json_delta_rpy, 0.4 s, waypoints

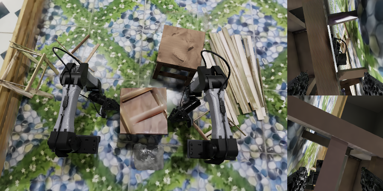R 139 -160 133, -60 80 -10, -28 -10 95, 63. L 198 159 118, -38 -92 -9, 20 1 -98, 62. Camera 81 -16 1005, 22 3 -97, 4 -100 -2

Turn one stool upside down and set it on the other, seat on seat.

{"right": {"position": {"x": 37.8, "y": 16.0, "z": 8.8}, "rotation": {"roll": -4.4, "pitch": 13.9, "yaw": -9.9}}, "left": {"position": {"x": -12.5, "y": -8.0, "z": 15.7}, "rotation": {"roll": -0.1, "pitch": 9.9, "yaw": -0.8}, "grip": 0.67}}
